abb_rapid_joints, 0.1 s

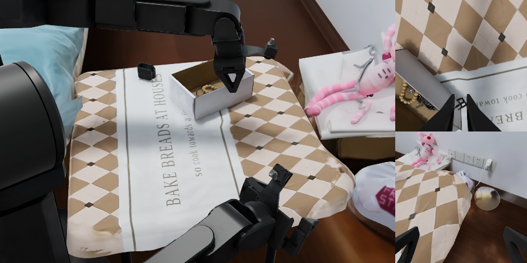R joints 5 11 -6 -104 -11 3 32, 436 -280 70, 92 0 -39, 0 -100 1, 99. L joints 68 -11 -76 55 67 -3 -78, 576 36 112, 8 -10 -99, -71 -70 1, 14. Camera -76 -633 764, 48 59 -65, 77 -63 0
T_ROB_R: MoveAbsJ [5.2,10.7,-5.5,-104.1,-11.4,3.0,32.4], vmax, fine, tool0;
T_ROB_R: g_MoveTo 99.3;
T_ROB_L: MoveAbsJ [68.1,-11.2,-75.7,55.4,67.2,-3.1,-78.3], vmax, fine, tool0;
T_ROB_L: g_MoveTo 14.3;

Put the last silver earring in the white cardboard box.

T_ROB_R: g_MoveTo 99.1;
T_ROB_L: MoveAbsJ [69.3,-14.9,-76.1,50.2,68.6,-10.0,-80.8], vmax, fine, tool0;
T_ROB_L: g_MoveTo 0.0;
